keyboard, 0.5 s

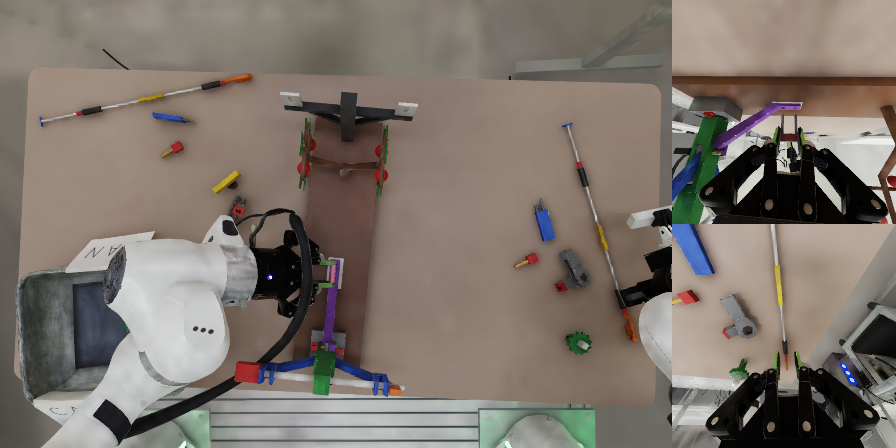R 501 794 -102, 7 96 -25, 96 0 29, 29. L -32 772 -66, 69 72 -5, 9 -2 100, 31. Camera 852, -2 100 2, 100 2 0

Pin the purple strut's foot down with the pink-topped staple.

L> a1 f5 x31
